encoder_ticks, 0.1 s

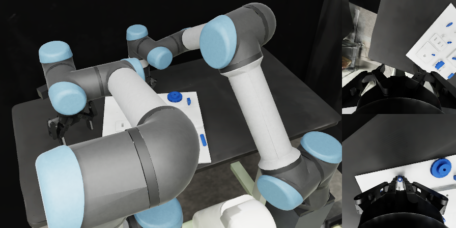R joints -164 -51 85 -124 -90 47, 631 66 37, 0 0 -100, -52 -85 0, 14. L joints -182 -109 126 -108 -90 -22, 342 370 208, 0 0 -100, 34 -94 0, 85. Camera -441 413 974, 67 -30 -68, -41 -91 0
181,1469,3012,643,1022,2585,14,-25,811,3486,823,1023,1796,85

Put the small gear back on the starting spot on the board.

181,1466,3012,642,1020,2586,0,-25,811,3486,823,1023,1796,85
